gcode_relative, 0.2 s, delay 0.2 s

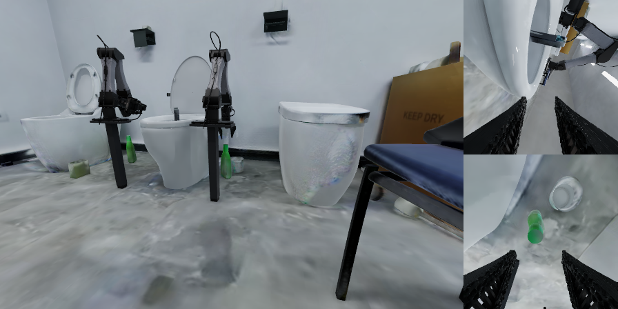R 324 -285 293, 10 0 -99, 53 -84 6, 69. L 124 199 477, -13 -96 -25, 19 -27 94, 44. Camera -867 -641 527, 93 25 -28, 26 -97 0

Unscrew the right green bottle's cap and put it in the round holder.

T1 G91 G1 X0.6 Y2.2 Z0.2 A0.3 B1.4 C0.1 S70.4
T2 G91 G1 X0.0 Y0.0 Z0.0 A0.0 B0.0 C0.0 S44.5
